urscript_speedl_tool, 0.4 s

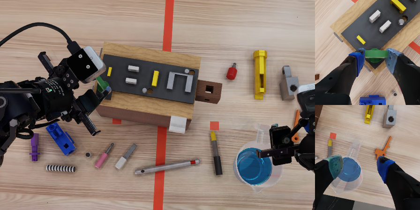R 230 639 120, -4 87 49, 99 -4 16, 47. L -101 650 202, 54 73 41, 59 3 -81, 28. Camera 819, 0 97 24, 100 0 0

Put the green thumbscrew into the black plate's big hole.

speedl(in_tool([0.000, 0.000, 0.000, 0.00, 0.00, 0.00]), a=5) # right
rq_move(125) # right
speedl(in_tool([-0.005, 0.000, -0.003, -0.03, 0.04, -0.01]), a=5) # left
rq_move(255) # left
